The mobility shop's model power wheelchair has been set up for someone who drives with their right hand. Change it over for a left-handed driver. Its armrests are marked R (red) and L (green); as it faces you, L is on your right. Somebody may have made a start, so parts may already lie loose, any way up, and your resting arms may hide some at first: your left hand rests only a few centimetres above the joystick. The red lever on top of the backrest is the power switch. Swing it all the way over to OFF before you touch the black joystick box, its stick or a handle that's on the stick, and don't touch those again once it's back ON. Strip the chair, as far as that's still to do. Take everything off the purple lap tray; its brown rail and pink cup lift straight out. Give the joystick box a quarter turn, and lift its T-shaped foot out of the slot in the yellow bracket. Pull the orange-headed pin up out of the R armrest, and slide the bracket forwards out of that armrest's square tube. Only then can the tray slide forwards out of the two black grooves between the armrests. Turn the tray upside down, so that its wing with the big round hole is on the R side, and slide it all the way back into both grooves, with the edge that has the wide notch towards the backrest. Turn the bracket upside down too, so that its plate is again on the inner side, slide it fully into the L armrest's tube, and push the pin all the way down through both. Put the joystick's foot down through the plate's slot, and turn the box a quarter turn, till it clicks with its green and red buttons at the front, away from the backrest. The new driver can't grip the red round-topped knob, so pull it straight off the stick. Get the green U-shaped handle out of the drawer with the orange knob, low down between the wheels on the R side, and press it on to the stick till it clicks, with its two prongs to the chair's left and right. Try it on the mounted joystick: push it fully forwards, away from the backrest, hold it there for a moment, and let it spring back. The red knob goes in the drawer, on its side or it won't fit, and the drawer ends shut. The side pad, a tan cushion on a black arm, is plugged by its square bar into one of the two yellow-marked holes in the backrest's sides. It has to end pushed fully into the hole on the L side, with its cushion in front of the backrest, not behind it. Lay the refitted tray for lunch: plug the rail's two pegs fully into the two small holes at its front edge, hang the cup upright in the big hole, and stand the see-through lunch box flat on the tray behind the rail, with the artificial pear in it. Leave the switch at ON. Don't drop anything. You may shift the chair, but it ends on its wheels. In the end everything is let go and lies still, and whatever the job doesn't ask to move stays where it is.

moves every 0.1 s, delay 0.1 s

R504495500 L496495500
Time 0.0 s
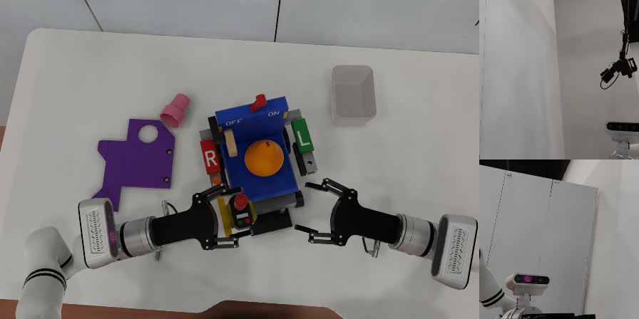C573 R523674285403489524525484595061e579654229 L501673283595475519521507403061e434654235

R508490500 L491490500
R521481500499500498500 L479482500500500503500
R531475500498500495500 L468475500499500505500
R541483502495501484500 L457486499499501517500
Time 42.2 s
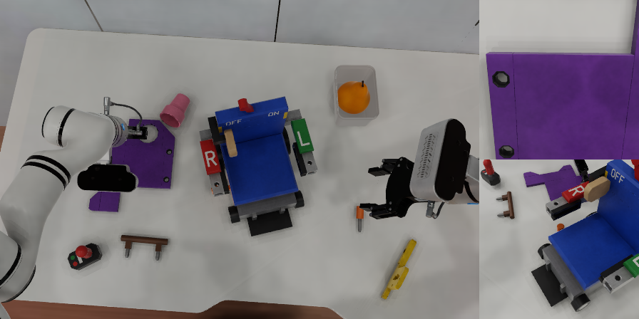C573 R551682294452587515530500596056e613621236 L443729337501594534400500505032e429632261

L500502499499500500468
L500500500500500500477
L500500500500500500477
L500500500500500500477
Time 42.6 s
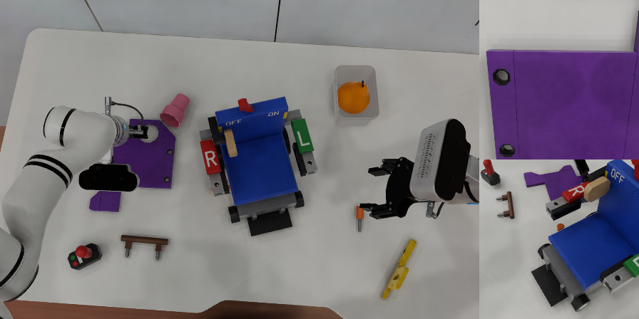C573 R551682294452587515530500596056e613621236 L443730337502594534400500505024e430632261

hold
hold
R496500497502495501465 L499494500
R492500493504489502465 L499488500
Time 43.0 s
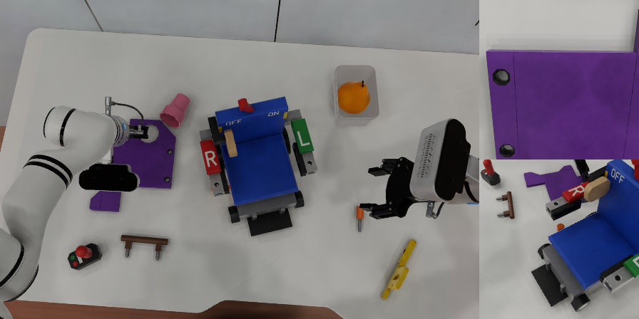C573 R551682294452587514528499596051e613622236 L444729337502594534400500505024e430632261

R483501485509478504476 L497484501
R476501479513468506494 L496484500
R471502474516464508500 L496484498
R470502472517463509500 L496484497499499499490
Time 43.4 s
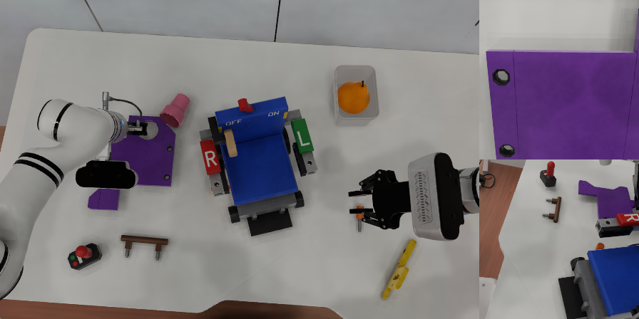C573 R543682287443582508489483598022e612625234 L444723336502594534400501505024e425631260

R469502471518463510500 L496472492498498498490
R469501473520464512500 L496459489497496496490
R471502474520467513500 L495452487497496496490
R472502475519470513500 L493450486497496496490
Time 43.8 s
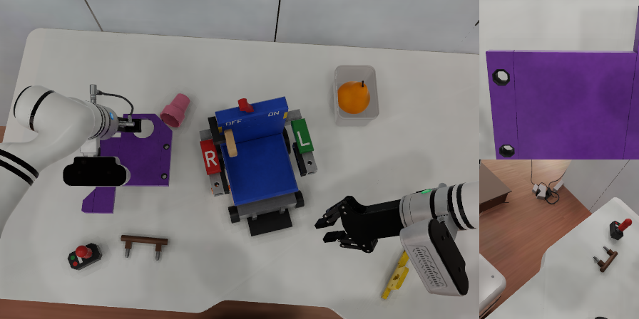C573 R530682276431572496445451568022e608632233 L444711332505595531400505501024e418627259

R480501481514480510500 L495449485497496495490
R487500488508489506500e491512496 L495449485497495495490
R494500495504495503500 L499451481495495495490
R498500499 L502453478494494494490
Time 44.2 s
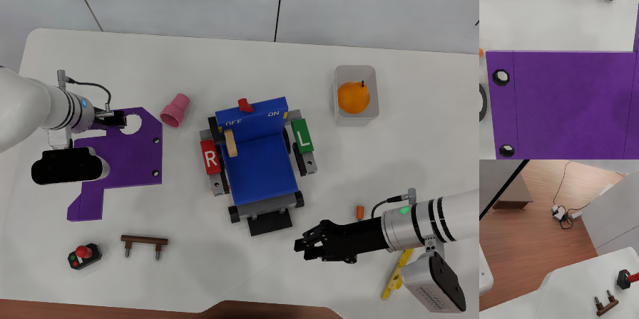C573 R523683269425565489437434540022e605637231 L443691325511596526401513493024e409619258

L511459473493492492490
L516466467492491491490
L524477462490491490490
L527486459489490490490
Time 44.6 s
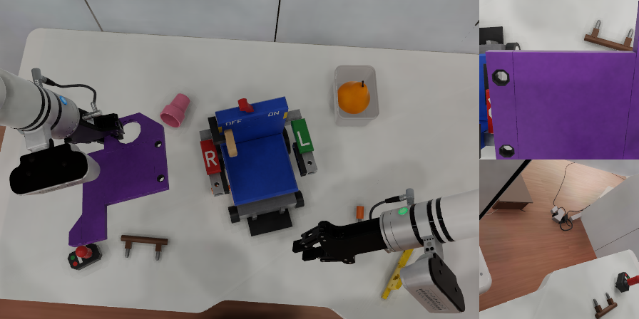C573 R522683269424564489437433540022e604638231 L449675313520597516405524478024e405613257

L531496459488490490490
L533503459488491491490e505519496
L535511461488492492490e508524496
L537516463488493492490
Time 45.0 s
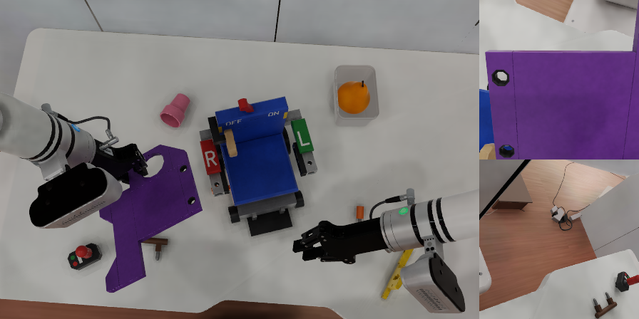C573 R522683269424564489437433540022e604638231 L461674296531595504414530459024e406618255

L536522467489493493490
L536527470490494494490
L534532474492495495490
L533535478493495495490
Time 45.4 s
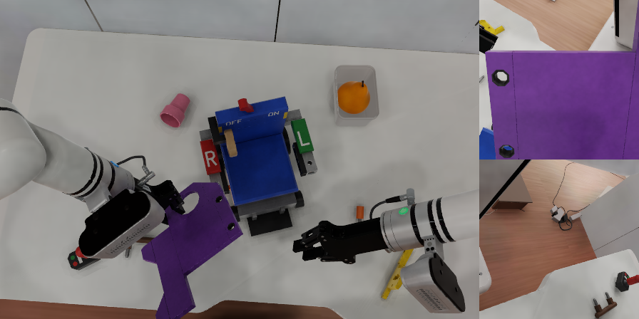C573 R522683269424564489437433540022e604638231 L475684283539592493422530445024e410628252

L533537480493496496490
L533538480493496496490
L531536481493496497490
L529535482493496497490
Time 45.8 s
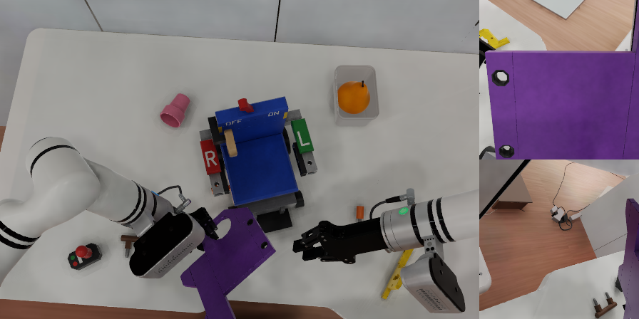C573 R522683269424564489437433540022e604638231 L487699274544589487427528438024e416639248

L522524488496497497490
L514516491497498498490
L506507496
L502502498
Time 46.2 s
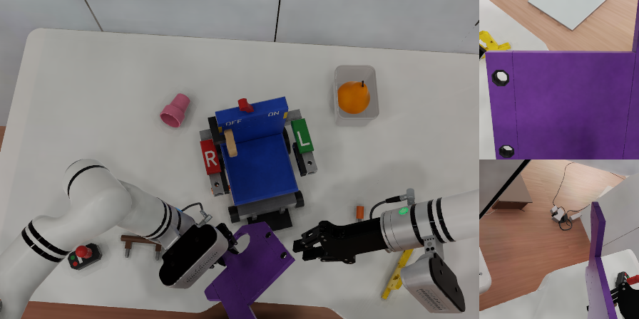C573 R522683269424564489437433540022e604638231 L495708270547587484430526433024e421644244

hold
hold
R491505499
R483511498499499500500
R480512497
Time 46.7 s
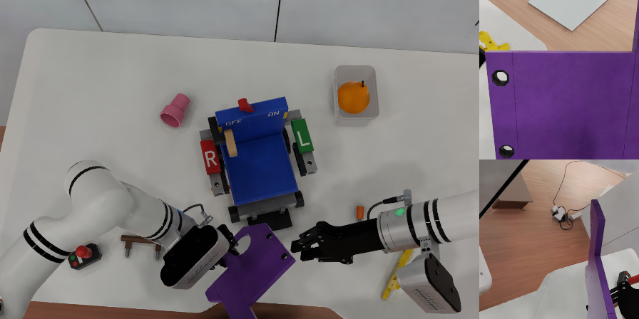C573 R521685269425565488437434540022e603639231 L495709269547586484430526433024e421644244

R481512499
R485510499
R489507499
R494503500
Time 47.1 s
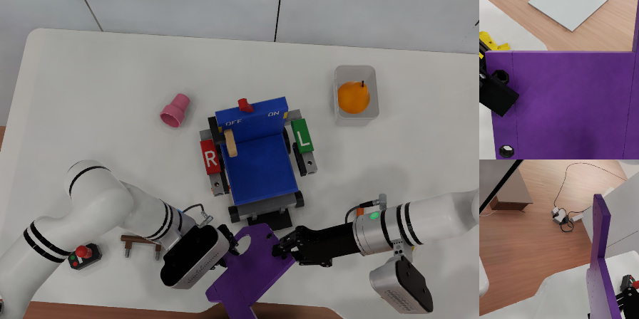C573 R514689268425564487437434540022e599642232 L495709269548586484430526433024e421644244

R497501500
R499500501500500500477
R499500500500500500477
R499500500500500500488
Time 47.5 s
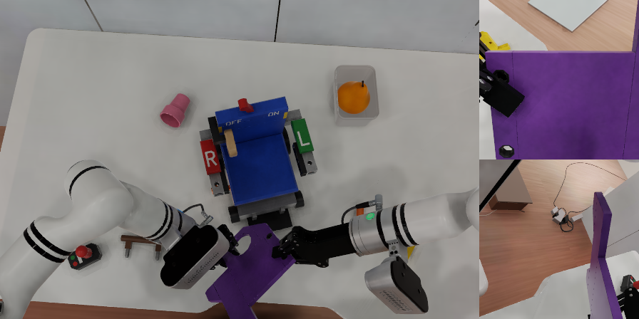C573 R513690268424564487437434540010e599642232 L495709269548586484430526433024e421644244

R499500500500500500492
R499500500500500500492
R499500500500500500492
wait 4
L500500500500500500514
L500500500500500500509
L500500500500500500507
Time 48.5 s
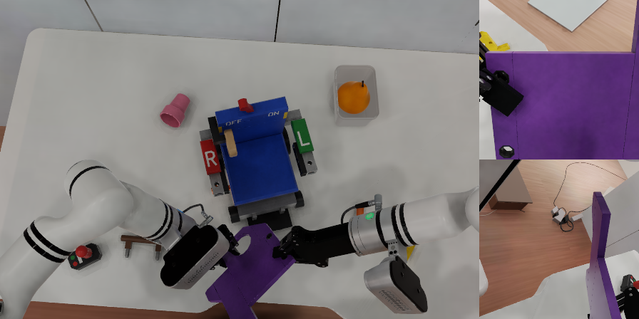C573 R513690268425564487437434540008e599642232 L495709269548586484430526433028e421644244

hold
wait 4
L497495501
L494491502
R500501498496506500492 L486479505499498500500
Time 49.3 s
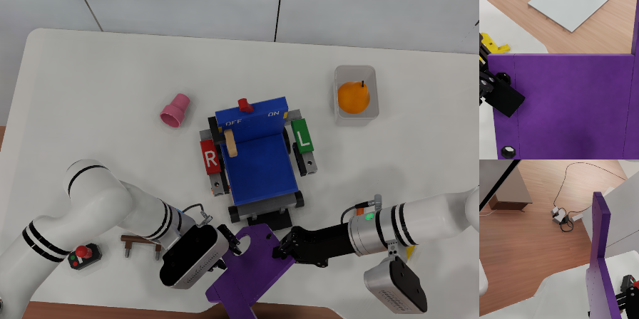C573 R513690268425564487437434540008e599643231 L494708269548586483430526433032e420644244

R500502495492512501492 L478471506498495499500
R501505490483523503492 L463471509492479495500
R502507486476532505492 L450475510485464492500
R503509483471535508492 L444480510481461491500
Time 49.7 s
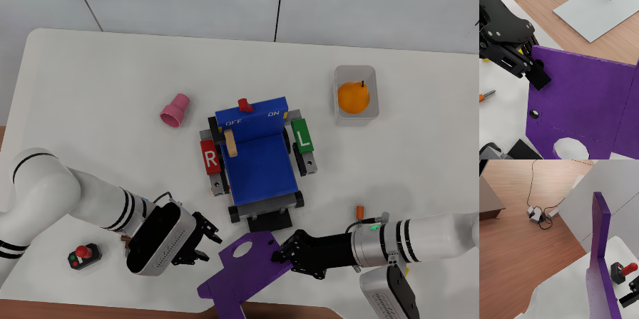C573 R513690266420560496453442566008e599645221 L484696273556582487448522418032e412641241

R502509482469535510492 L448480508479463489500
R501508483467534513492 L461486506484473491500
R500507485467533515492 L474492503490484494500
R501508489466532517492 L489496501495493497500
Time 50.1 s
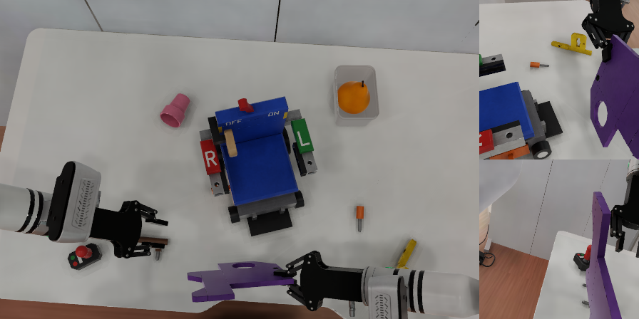C573 R513693260413548513502477597008e594649198 L466689277570572496492503400032e402639229

R501507491465530519492e470502460 L496499500
R501507496465528521492e472502471
R499506498466526523492
R500506502465524525492
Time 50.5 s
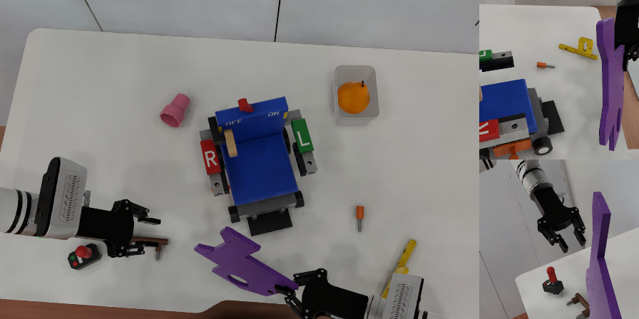C573 R514696257411532532542533585008e584650184 L465689277571570497496500400032e402639228

R500506505465522527492
R500505507467519529492
R499505509468518531492
R499503510469515532492
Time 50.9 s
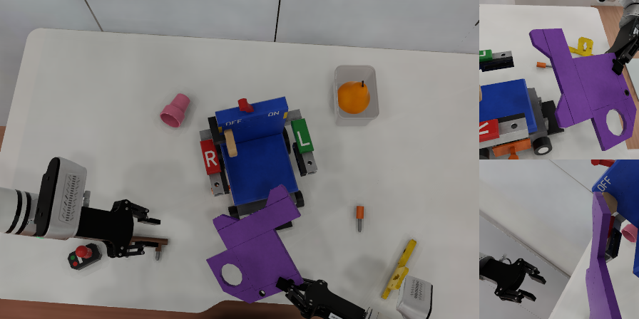C573 R515700260414516548538584540008e577652183 L465688277571570497496500400032e402639228

R498502510471512532492e496509520
R498500508480508523492e501507518
R499499504488504515492
R499498501495501508492
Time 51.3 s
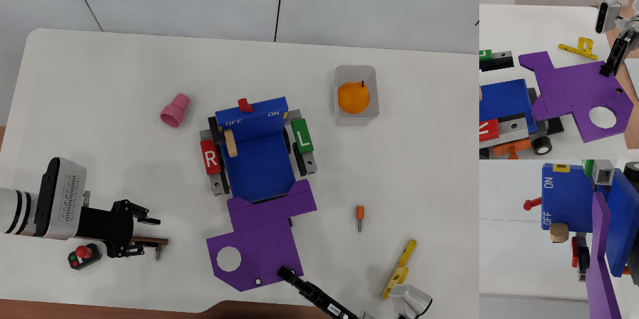C573 R516702264419502559504600502008e575655189 L464688277571570497496500400032e402639228

R498498499
R498498499
R499499499
R499498499
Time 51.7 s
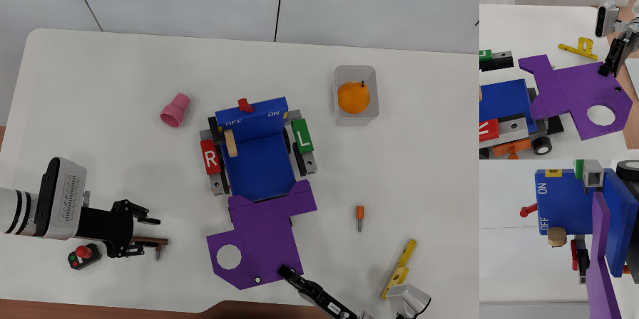C573 R516702264420501559500600499008e575656191 L464688277571570497496500400032e402639228

R499498498
R499499498
R499499498
R499499498
R499498498
R499498499
R499498498
R499499498
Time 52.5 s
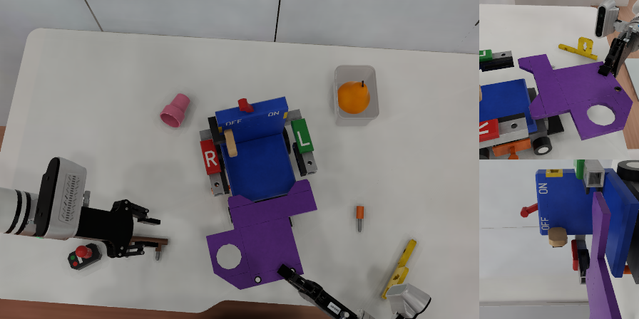C573 R516702264420500559500600499008e575656191 L464688277571570497496500400032e402639228

R499499498
R499499498
R499499498
R499500498
R499500498
hold
R499499499
R499499499
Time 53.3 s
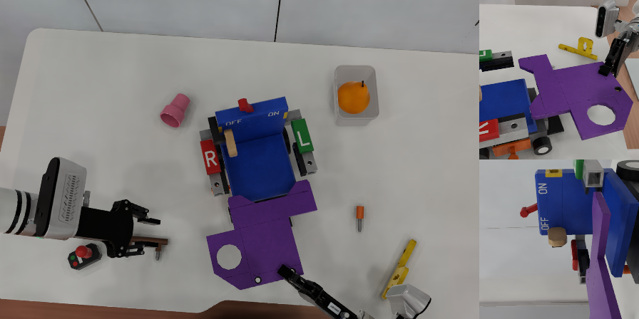C573 R515702264420500559500600499008e575656191 L464688277571570497496500400032e402639228

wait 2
R499499501
R498499504
R498499506
R499500504
R499500504
R499501506
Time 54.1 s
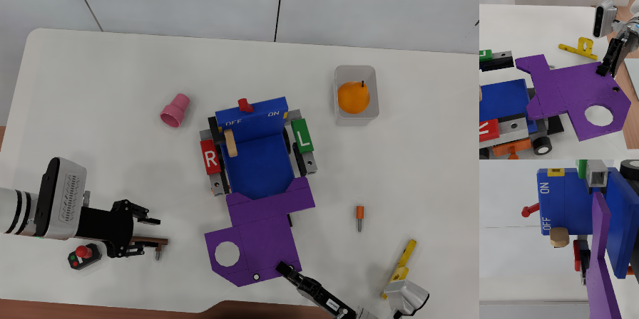C573 R515701266419500559500600500008e575656192 L464688277571570497496500400032e402639228

R499501507e507500504
R499500504e508499503
R501501504
R500501506
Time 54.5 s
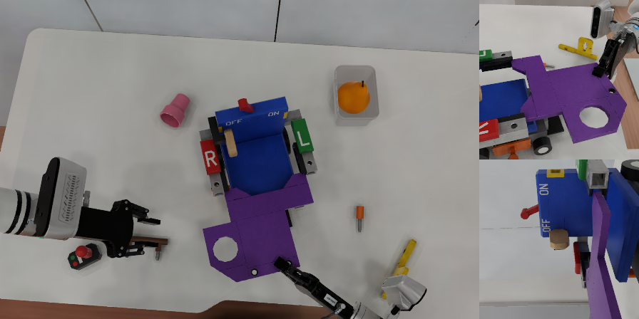C573 R514701267419500559499600499008e576656193 L464688277571570497496500400032e402639228

R499500507
R499500504
R499500504
R499500506
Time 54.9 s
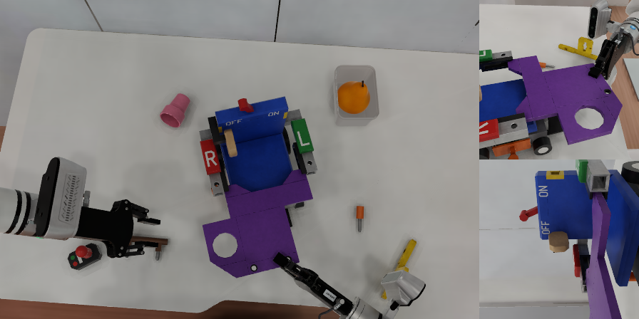C573 R514702269419500559500600500008e577656194 L464688277571570497496500400032e402639228

R499500507e506499505
R499500504e507499504
R500500504
R500500505
